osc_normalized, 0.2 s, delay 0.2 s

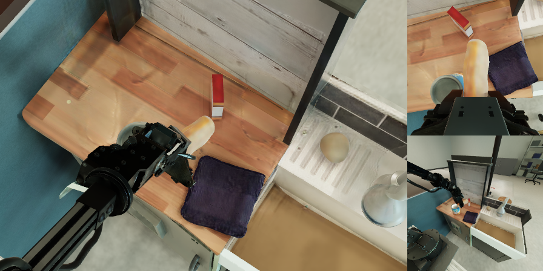R 247 29 131, 30 6 -95, -21 -97 -12, 33. Camera 88 -124 825, 28 18 -94, 53 -85 0

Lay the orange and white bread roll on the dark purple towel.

[-0.046, -0.117, -0.024, 0.003, 0.003, -0.009, -0.26]
